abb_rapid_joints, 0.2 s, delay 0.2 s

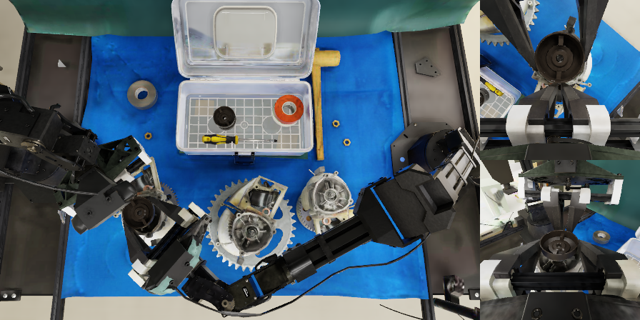R joints 29 49 -43 -80 68 92, -137 181 224, 64 75 -18, 76 -65 -1, 52. L joints -10 -29 35 -17 66 47, -99 213 206, -31 -25 -92, -62 79 0, 0. Camera -156 9 784, 21 0 -98, 0 -100 0
T_ROB_R: MoveAbsJ [28.5,48.5,-42.7,-80.3,68.2,92.4], vmax, fine, tool0;
T_ROB_R: g_MoveTo 52.5;
T_ROB_L: MoveAbsJ [-9.8,-28.5,35.5,-17.1,66.1,46.6], vmax, fine, tool0;
T_ROB_L: g_MoveTo 0.0;

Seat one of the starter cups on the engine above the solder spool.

T_ROB_R: MoveAbsJ [28.1,47.6,-41.0,-82.0,67.6,93.9], vmax, fine, tool0;
T_ROB_R: g_MoveTo 11.8;
T_ROB_L: MoveAbsJ [-10.0,-28.6,35.9,-17.0,65.7,46.7], vmax, fine, tool0;
